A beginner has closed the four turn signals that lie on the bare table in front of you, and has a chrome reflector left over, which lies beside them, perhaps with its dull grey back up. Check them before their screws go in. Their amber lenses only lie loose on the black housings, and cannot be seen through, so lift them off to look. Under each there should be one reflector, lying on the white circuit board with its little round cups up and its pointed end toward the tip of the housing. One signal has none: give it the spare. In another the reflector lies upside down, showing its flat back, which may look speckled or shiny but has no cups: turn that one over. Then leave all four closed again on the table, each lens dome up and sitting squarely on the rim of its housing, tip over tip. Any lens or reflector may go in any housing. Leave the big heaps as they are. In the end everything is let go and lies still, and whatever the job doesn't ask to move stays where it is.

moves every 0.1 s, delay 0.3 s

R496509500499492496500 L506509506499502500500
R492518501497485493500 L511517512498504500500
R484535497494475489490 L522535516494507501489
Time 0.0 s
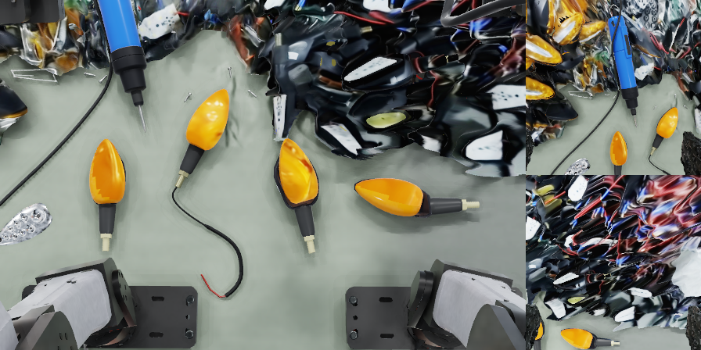C579 R557646323498588547600501501094 L444647323501588547600498501094

R477542494493467486490 L530546519491510501489
R473551486492461485480 L538557515489511502481
R474554481492458485485 L540561512488511503486
R476557475492456486479 L541564503488512504479
R477557472493455486486 L541564498488512505485
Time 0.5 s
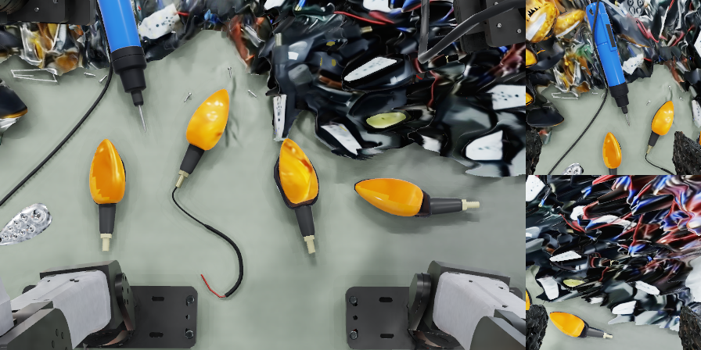C579 R552660321494594534597497525082 L452659327506592539600497491080

R480558466493453487492 L538565488489512507492
R482558462492453488500 L537565482489512507500
R487555460492456490500 L530561475489512508500
R491551461492460492500 L525556473490511508500
R495541466494468494500 L517546475492509508500
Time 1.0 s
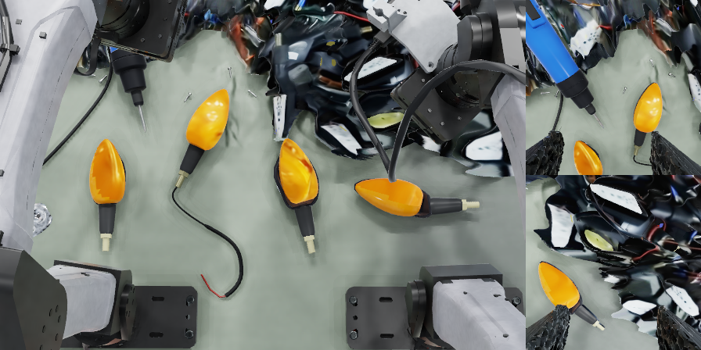C579 R542687306494599513568494573057 L470686325508598518595497470056

R497532472496474495500 L511538476493507507500
R499521482498483497500 L503527484495503505500
R500515489499491498500 L498520489496501504500
R501507495500495499500 L496512493498499503500
R501503497500497499500 L496508494498499503500
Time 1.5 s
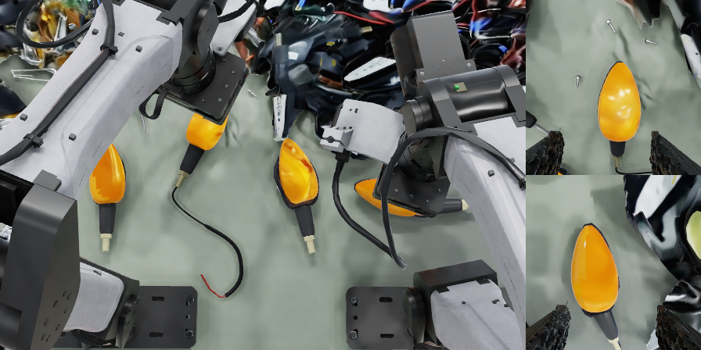C579 R539707291499600500532501595057 L480706315503600504589499455056

R501500497500497499500 L496505494498499503500
R501500495499497499500 L496504494497500503500
R501500494498497499500 L496504493497500503500
R501500494498497499500 L496504493497500503500
R501500494498498499500 L496503493497500503500
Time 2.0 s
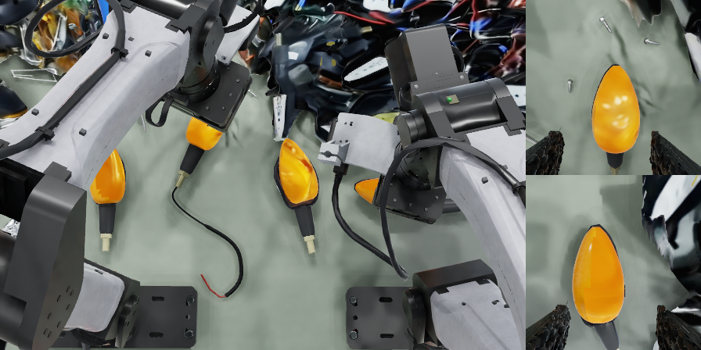C579 R539709291499600500528500596057 L481709314503600504589499455056

R501500494 L496503493497500503500
R501499494 L496501494498500502500
R501499495 L497501494
R501500495 L497500495
R501500497 L498499497
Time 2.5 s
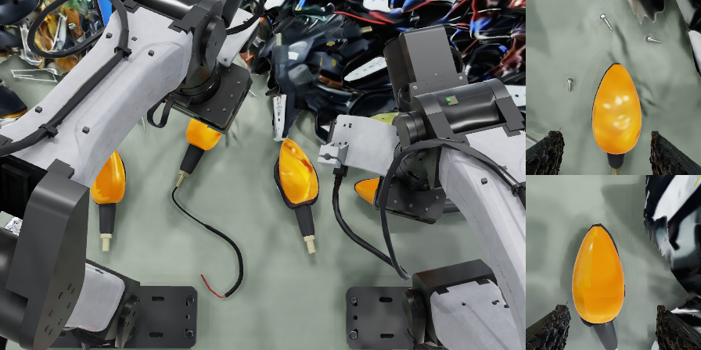C579 R539710291500600500526500596057 L480710314501600503589500455056

L499499498
hold
hold
hold
hold
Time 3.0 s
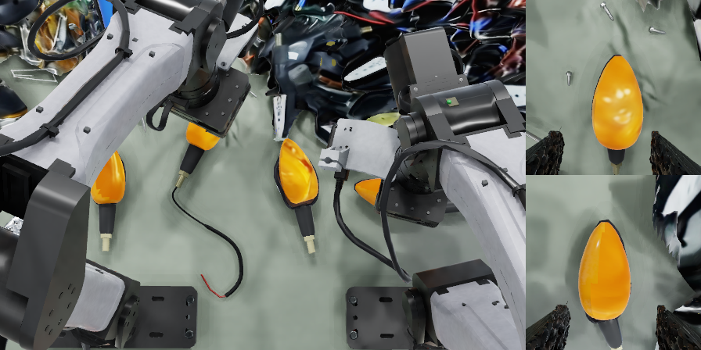C579 R539709290500600499526501597057 L480710312500600501589501455056

R498503500501501500500 L503502501501499499500
R497505500 L505504500501498499500
R496509500502501500500 L506509499
R496511503503502500500 L507513500
R497513505504502501500 L506515503503499498500
R497513508505503501500 L505516506503499498500
R498510508504502501500 L505514507503499498500
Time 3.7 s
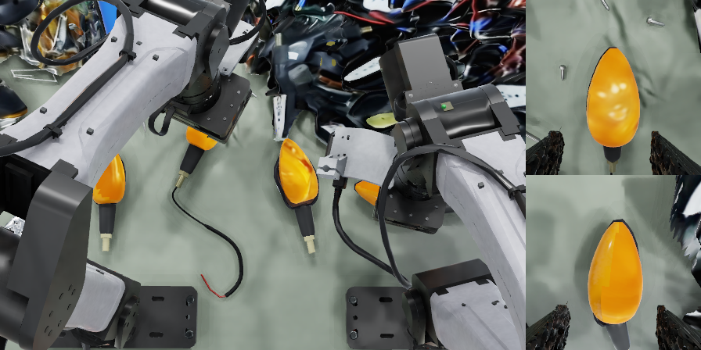C579 R539711287501600496524503597057 L480711310499600499589501455056

R498508508504502501500 L504511507502500499500
R498505508503502501500 L505507508503500498500
R498504507503502500500 L505505508503500498500
R498502508503502500500 L504504507503500498500
R498502507503502500500 L504503507503500499500
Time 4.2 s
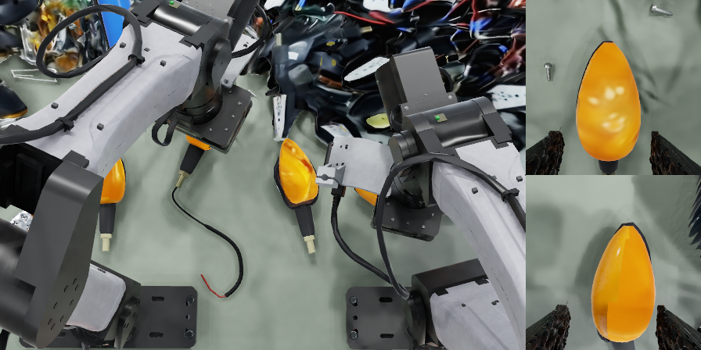C579 R539715286501600497524503597057 L480716309499600498590501456056

R498502507502502500500 L504503507503500499500
R498502507502502501500 L504503507503500499500
R498502506 L504502506
R499501504 L502502504
R500501502 L501501502
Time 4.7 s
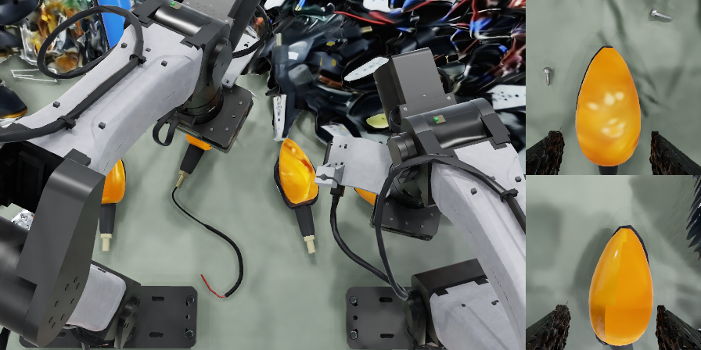C579 R539715287501600498525502597057 L480716309499600499590501456056

hold
hold
hold
hold
R500500499500500500478 L500500500499500500478
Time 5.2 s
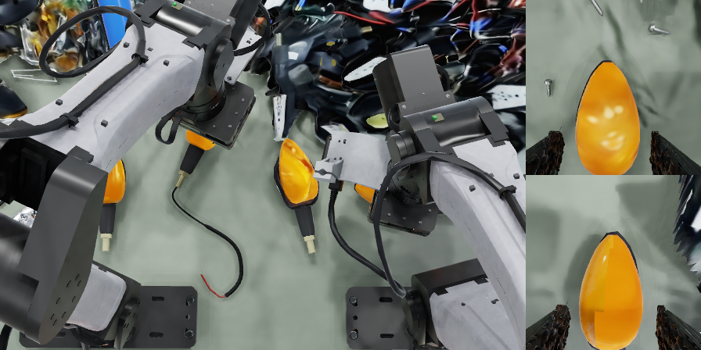C579 R539716288500600500526500597057 L481717311500600501590501456056

R500500499500500500478 L500500500499500500478
R500493499500500500489 L500493500500500500489
R500487500 L500486500500500500495
R503472500 L499471498500500500495
R505456500500501500500 L498456496500500500495
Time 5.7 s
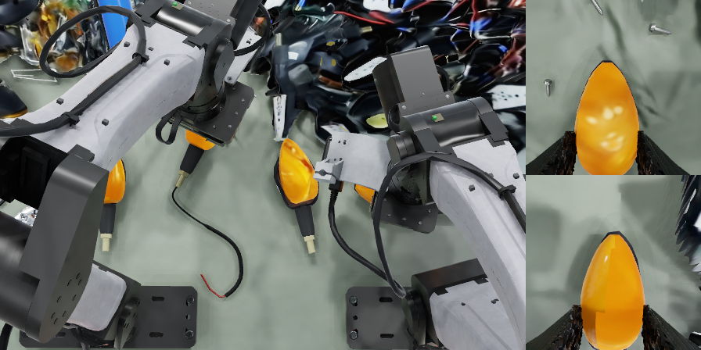C579 R539716288501600499526501597040 L481717311499600501590501456039

R512454499501501500506 L495453491501500499505
R518461492 L492456484
R518476485497498499500 L490469479
R513483485497495499500 L491478481
R506486491498494499500 L494485487
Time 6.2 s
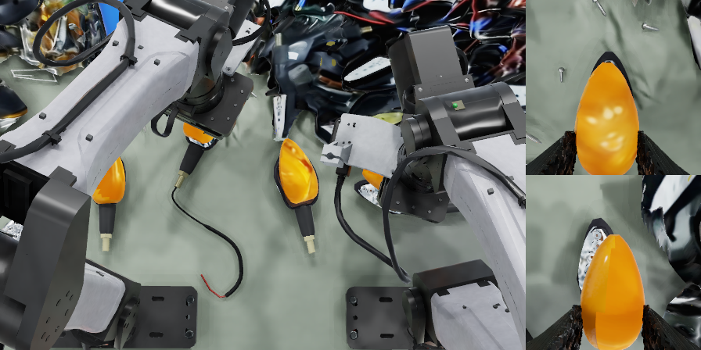C579 R541706290500600502530498595040 L481709311500600502590501456039

R503488496500495500500 L496489491
R501488499501496500500 L498490494
R500489500501497500500 L499490495
R500489501502497500500 L499490495
R500489501502498500500 L499490496
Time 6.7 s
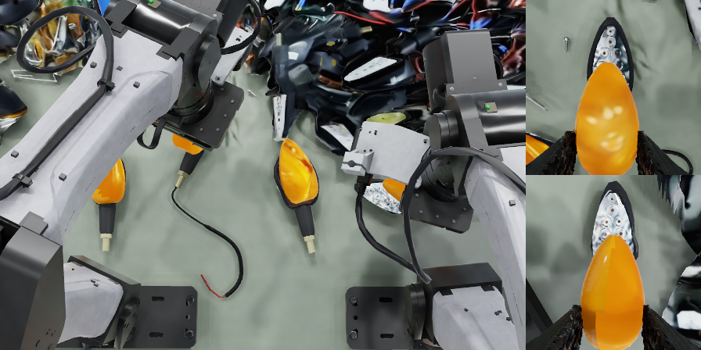C579 R545704286501600498529502596040 L479704306499600501590501456039

R500491501 L499491497
R500495499 L500493498
L501496500
L502497502
L503498503
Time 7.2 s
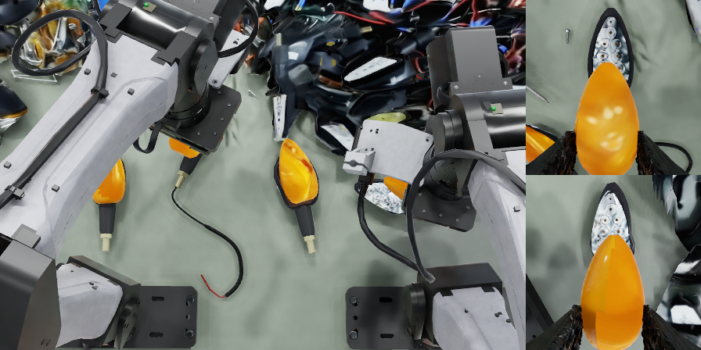C579 R545701287500600499528500596040 L478703305499600501590501456039

L502498503
hold
hold
hold
R491507509503501500500 L506508511501500499500
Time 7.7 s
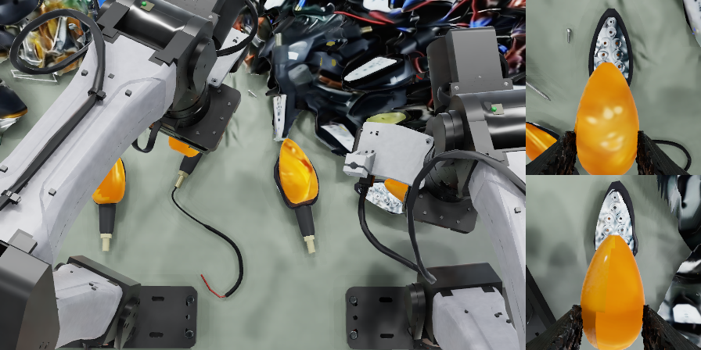C579 R545701286500600499527501596040 L478702305499600501590501456039

R483514517505502501500 L512515523503500498500
R479525516504501501500 L513526526503500498500
R480536511502502501500 L513535525
R488536502499502500500 L508531517502500499500
R494528500499502500500 L503528508500500500500
R497521502 L499525501
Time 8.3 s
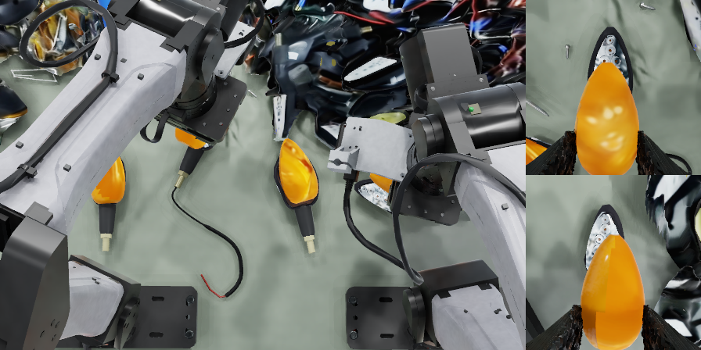C579 R540704289501600502524498597040 L480705309499600502590501456039

R498519501 L498524499
R499519498 L498523498
R499518497 L498522498
R499517497498502500500 L497520498
R500515497497502500500 L497519497
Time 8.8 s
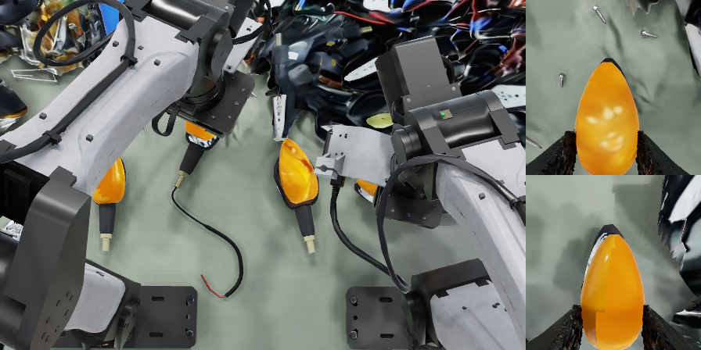C579 R539710289501600502524498597040 L481711312500600503590501456039

R500514496497502500500 L497518497497500501500
R501513495498502500500 L496517496497500501500
R501512495498502500500 L497516496497500501500
R501512495498502500500 L497514496
R500510496 L497514496
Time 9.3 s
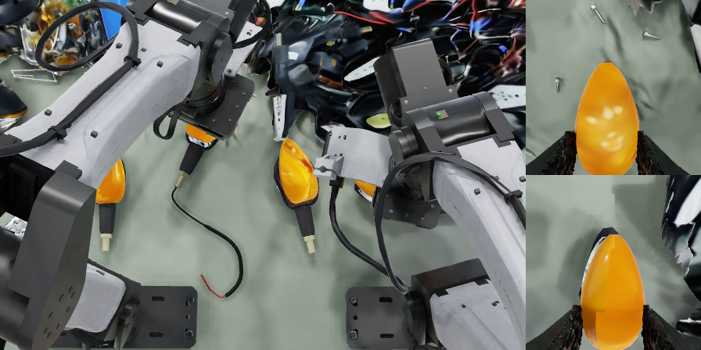C579 R539713289501600501524499597040 L481713312500600503590501456039

R500510496 L497514496
R500510496 L497514496
R500510496 L498512497
R500509497 L499507499
R500505499 L500502501
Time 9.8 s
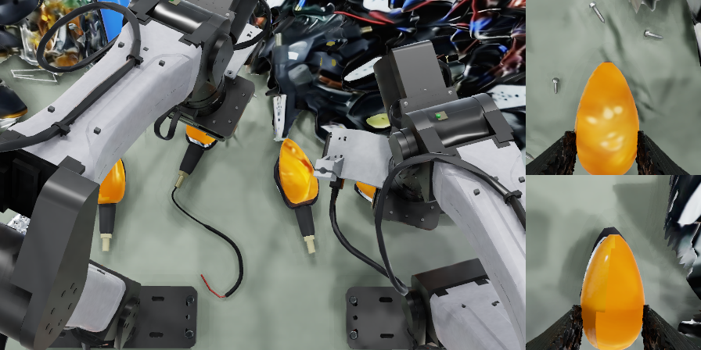C579 R539713289501600501524499597040 L481714311500600502590501456039

R499502500
hold
hold
hold
hold
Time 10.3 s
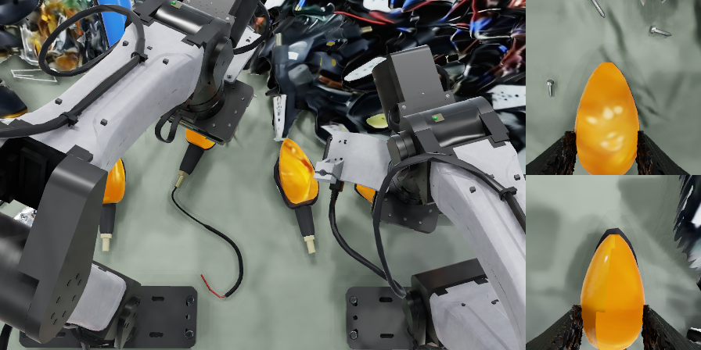C579 R539715288501600500526500597040 L481717311500600501590501456039

R500500499499500500515 L499500499500500501514
R500500499499500500515 L499500499500500501514
R500489499499500500509 L499489499500500501510
R500478500 L499478499
R491469505500510501500 L482470496500493501500
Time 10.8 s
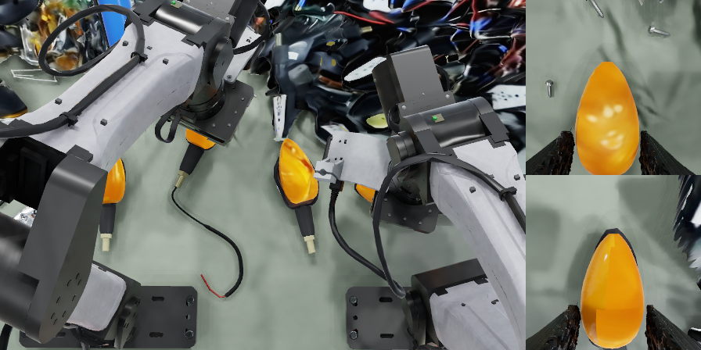C579 R539715288501600500526500597049 L481717311500600501590501456048

R482464511501520501500 L466463496501486500500
R471472514501533500500 L446468487502477500500
R465484512499543500500 L436478477500473500500
R460492510497551500500 L439491464498473501500
R457493512499556500500 L448497459496475501500
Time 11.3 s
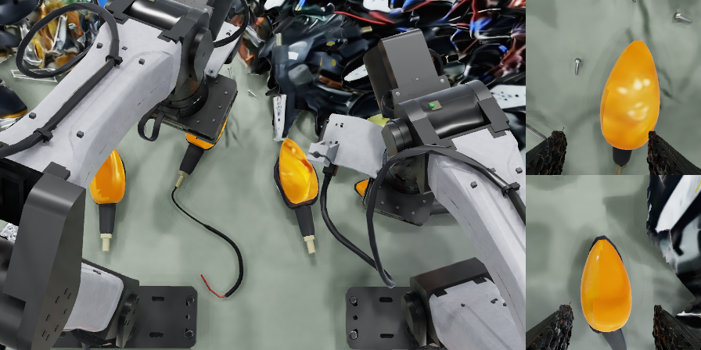C579 R535709291501600501535499594053 L474711311500600502594501465053

R455492513502555501500 L464497464497481501500
R455492513503553501500 L474495471498485500500
R460493511504548502500 L486499480499492500500
R464493512504543503500 L494504486498497500500
R476497509504529503500 L500503491
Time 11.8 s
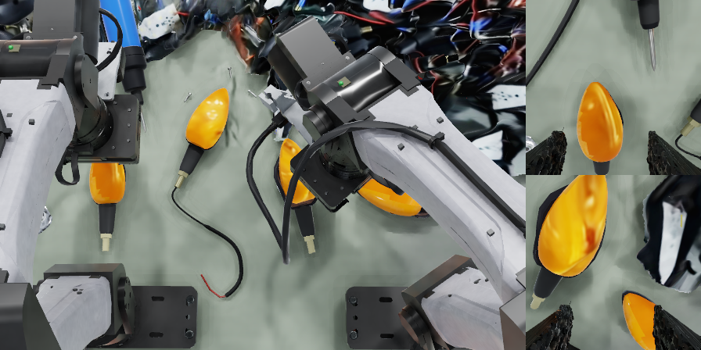C579 R520707292504600496578500562053 L452708300499600502600501501053

R485501508503515503500 L501500495
R491500507503506502500 L500498498
R493499506502502502500 L500498498
R495499504 L500498498
R495499503 L501498498
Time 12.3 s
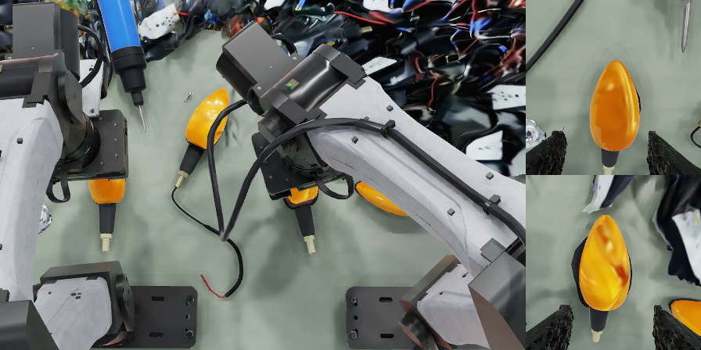C579 R511708293502600497596498528053 L450710296499600500600501506053

R496499503 L501498498
R496499503 L500498498
R496499502 L500498498
R496498502 L500499498
R497498502 L500499498
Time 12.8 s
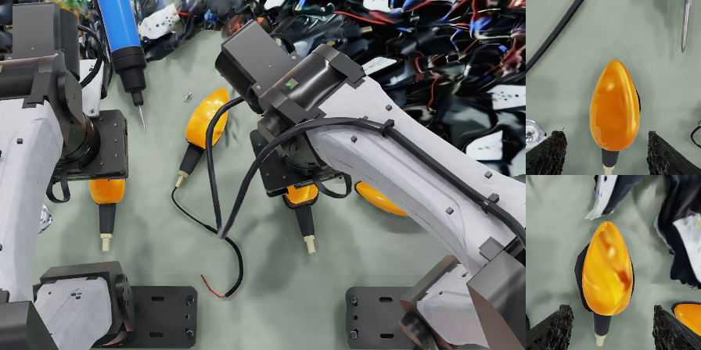C579 R510708293502600498596499527053 L450709296499600501600501506053

R498498502 L500500498
R498498502
R498498502
R498498502
R499498502
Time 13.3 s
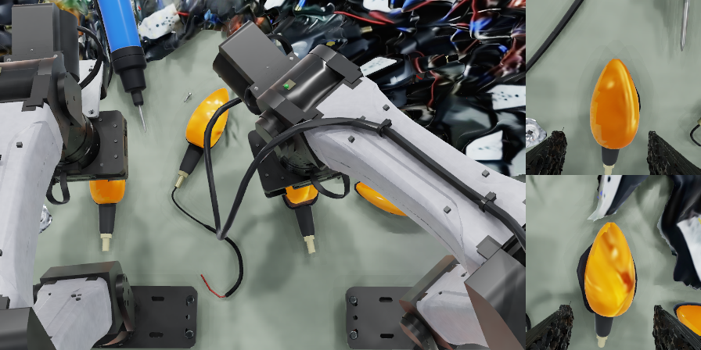C579 R510708293502600498596499527053 L450709296499600501600501506053

hold
hold
hold
hold
R498508501501500501500 L502503500501500500500
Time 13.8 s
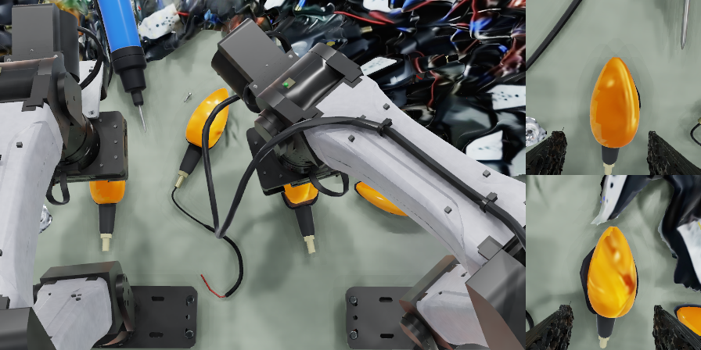C579 R509708294501600499596500527053 L450709295499600500600501506053

R496516503502500502500 L505506501502500500500
R497521501 L505511501
R502525496499500499500 L505514504504500500500
R505522492498500498500 L504515508505499500500
R506518492498501497500 L503515510505499500500
R506513492 L502512510505498500500
R506510493 L501510508503498500500
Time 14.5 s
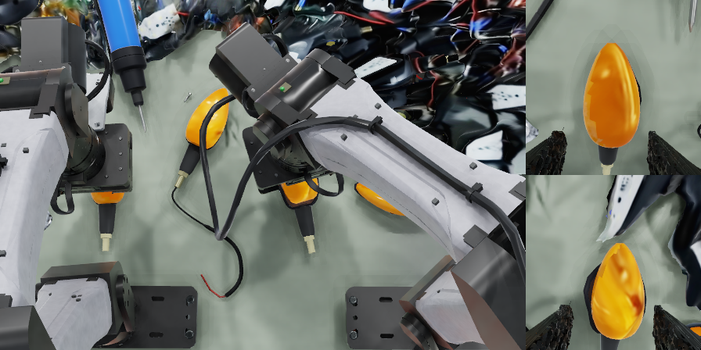C579 R508712295499600500596501528053 L451713292499600498600501504053

R507508493 L501507508503498500500
R507508493 L501504509503498500500
R508508493498500498500 L501504509502498500500
R508508493498500498500 L501503508
R507506494 L501503508
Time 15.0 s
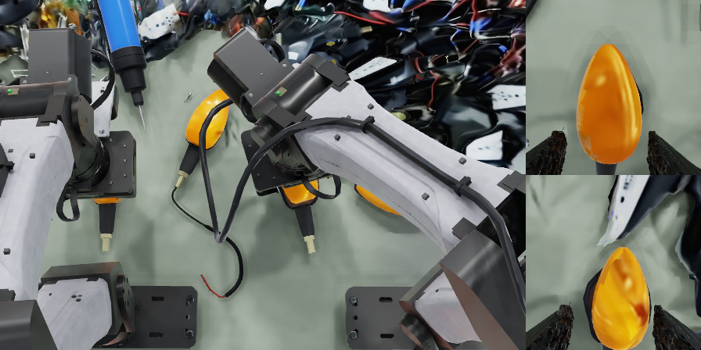C579 R507714295499600500596501527053 L451716292499600499600501504053

R504503497 L501503508502498501500
L501502507
L501501505
L500500503
hold
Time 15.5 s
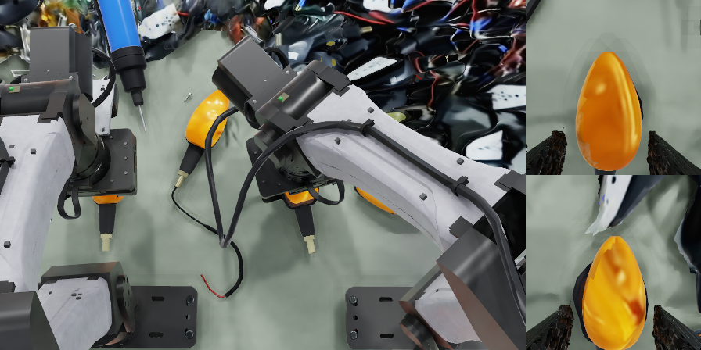C579 R509716293501600498596500527053 L451717293499600499600501505053

hold
hold
hold
R500499500500500500482 L500500500500500500481
R499499500500500500482 L500500500500501500481
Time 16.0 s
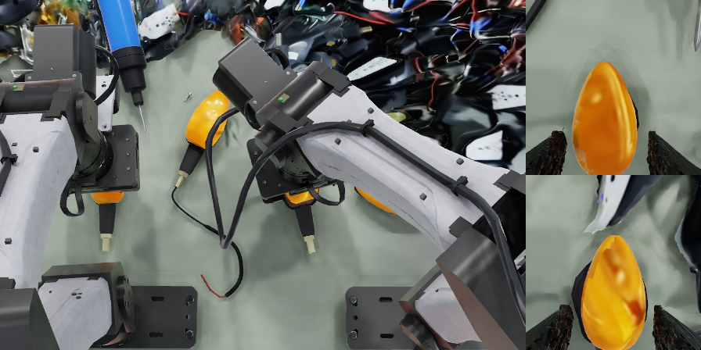C579 R509716293501600498596500527053 L452717294499600501600501506053

R500493500500500500490 L500494500500501500490
R500486501500500500495 L500487500500501500495
R500471499 L500472498500500500495
R500456497 L500457496500500500495
R501454491501500501506 L500456487501501500505
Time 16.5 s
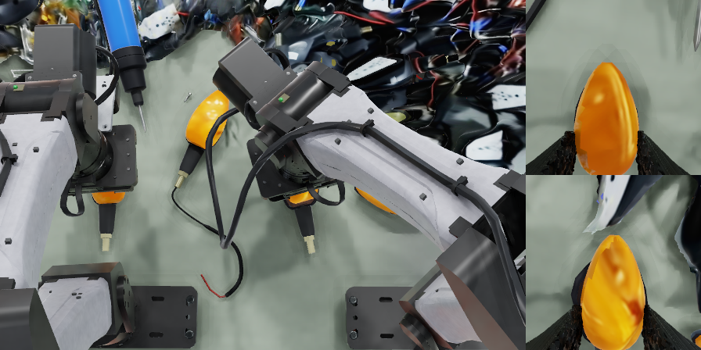C579 R509716293501600498596499527040 L452717294499600501600501506039

R505460482 L500464476
R508475477498500498500 L500478470496500500500
R507482480497500497500 L500485473495500500500
R504487488 L500489483496500499500
R502490493 L500491489
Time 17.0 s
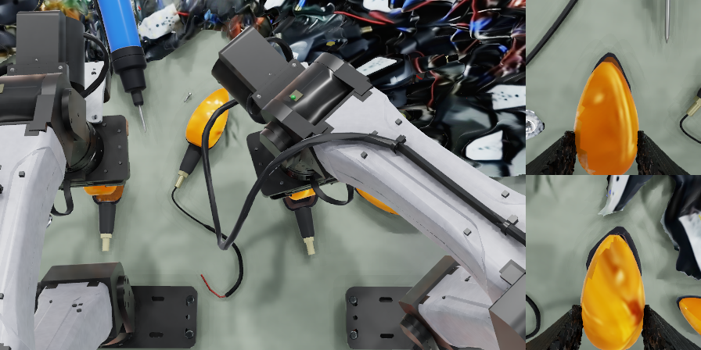C579 R509705291499600500596501528040 L452705293499600505600501506039

R500490497 L500491494
R499490499 L500491496
R499490499 L500491497
R498490499 L500492497
R498491500 L500493498
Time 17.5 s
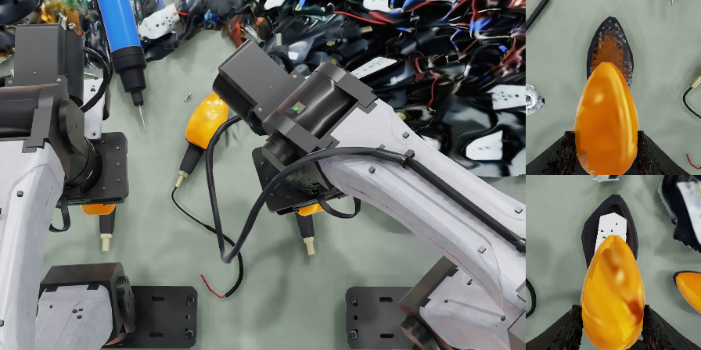C579 R511703287502600497596499528040 L452704289499600501600501506039

R499494500 L500496498
R500498500 L500498498
L500500499
hold
hold
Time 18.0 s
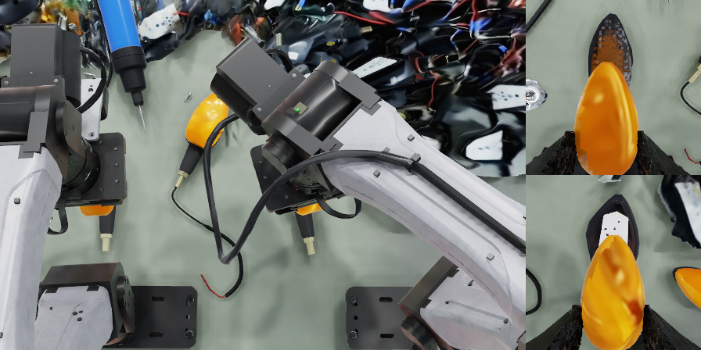C579 R510701287501600498596500527040 L452702288499600501600501506039

hold
hold
hold
R509502495 L504501500500490500500
R519505489 L507502500501480500500
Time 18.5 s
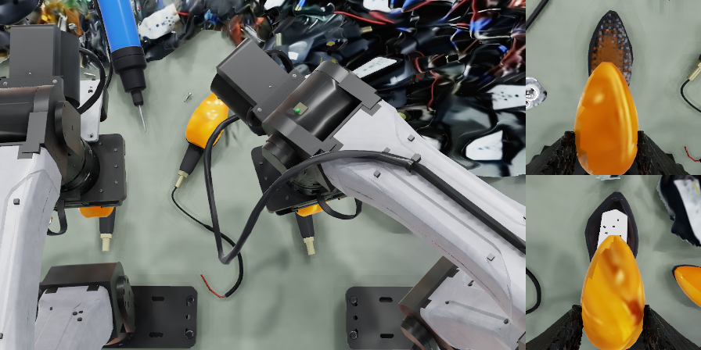C579 R511701287501600498596499527040 L452702288499600501600501506039

R532510480 L512504498501469501500
R542518471499499499500 L517506496500461500500
R541530472499499499500 L519509493499453500500
R535539475500499500500 L519511491499447500500
R522544484 L519513488499444500500
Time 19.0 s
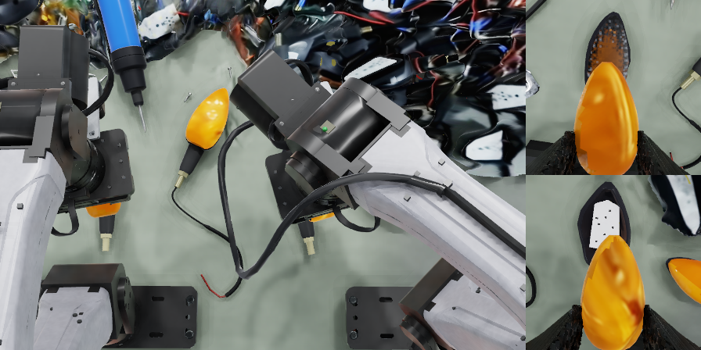C579 R515701284498600501596502526040 L454701288499600502598501521039

R508544495 L518513488499442500500
R501535501501498500500 L518513490500441500500
R499529503501499500500 L518513492501440500500
R501522500500499500500 L517521495502444499500
R503518498499499499500 L516528498503447498500
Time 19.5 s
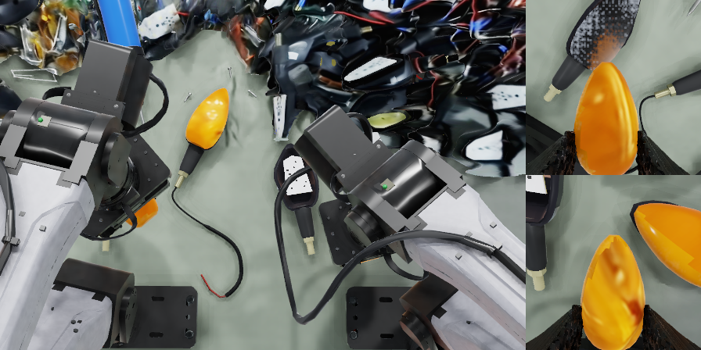C579 R527713275500600499597500525040 L463703284499600501572500569039

R503514498 L510537500502464498500
R503512498 L507542502503480499500
R503511497 L502538502502490500500
R504510497 L500532500500495501500
R504510496 L499522500500496502500
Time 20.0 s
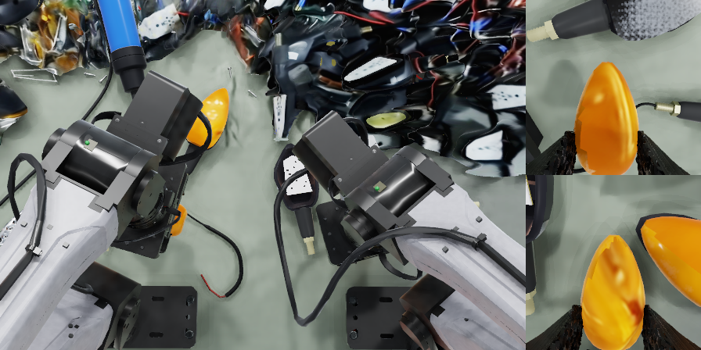C579 R526718276500600500597501525040 L469711281500600501526499596039

R504508497 L498518498499497502500
R502504499 L497513497499497502500
L497511497499498502500
L497509497499498502500
L497509496499498503500
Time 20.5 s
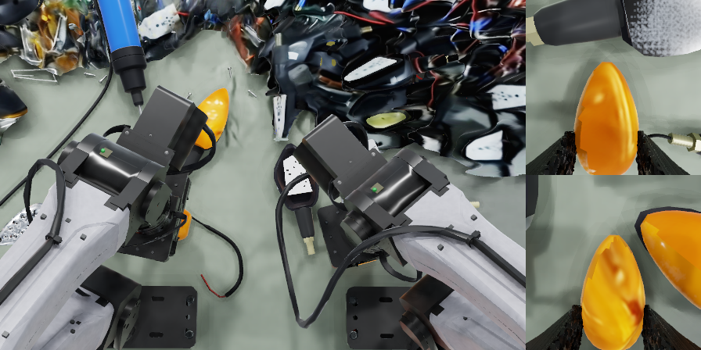C579 R527720275501600498597500526040 L469719281500600500522500598039

L497509495498498503500
L496509495498498503500
L496508497499498502500
L497505498
L498502500
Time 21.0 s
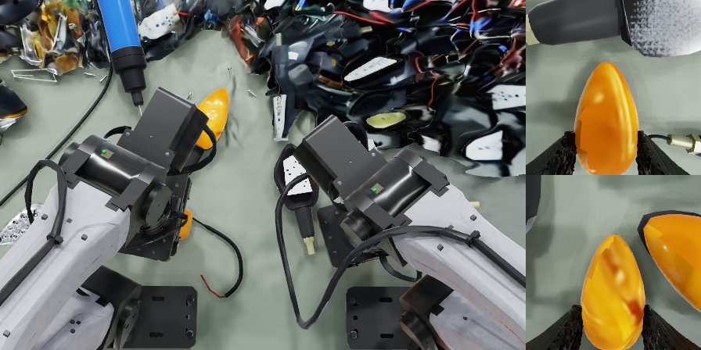C579 R527720275500600499596500527040 L469720281501600501521499598039

L498502499
L498502500
L498502500
R500500499499500500514 L498501500500500501514
R500500499499500500513 L498501500501500501512
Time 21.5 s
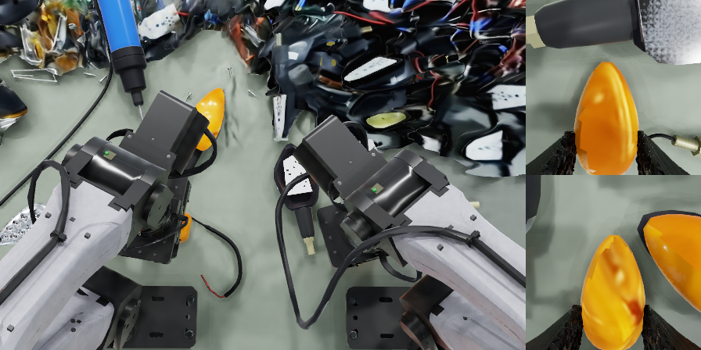C579 R527720275500600499596500527040 L469721281500600500519500598039

R500488500500500500508 L499488500501501501507
R500475500 L500475501
R500463500 L498459505502509500500
R498454503 L495447508503516499500
R500462501 L488458510505531500500
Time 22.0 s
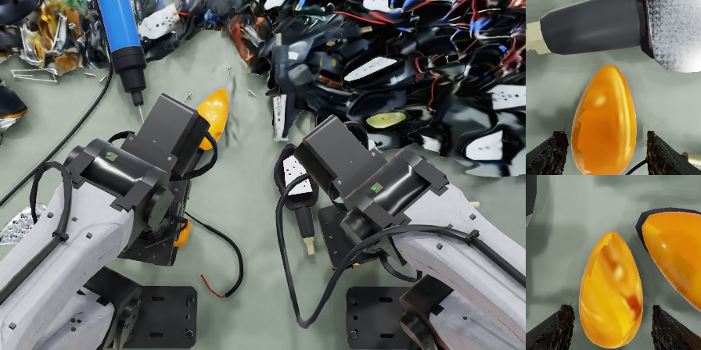C579 R528720275501600498596499526052 L469721280499600499520501598051

R503471497 L480474508505543502500
R504483495 L477488506506553505500
R503487497 L478490510509559506500
R501489500 L479492512510562508500
R499490502 L478494513511563510500
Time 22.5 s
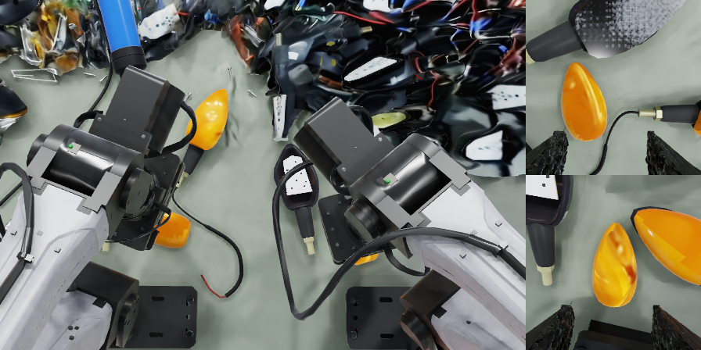C579 R527709276500600498597500526052 L466709286501600508542493590051

R498490503 L479496513511560512500
R497490504 L480496514512557513500
R498491503 L484495516512551512500
R499495502 L487495518512545512500
L493499514509530508500
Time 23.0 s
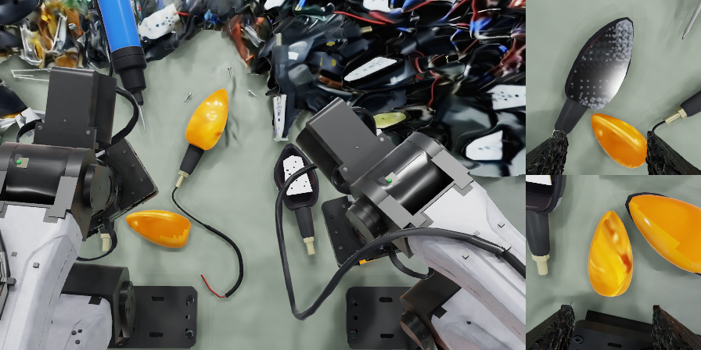C579 R528708275501600497596500526052 L456708288499599516588493546051

L497503510506517504500
L499502508505509501500
L499498509505505500500
L499495510506503500500
L500494510506503500500
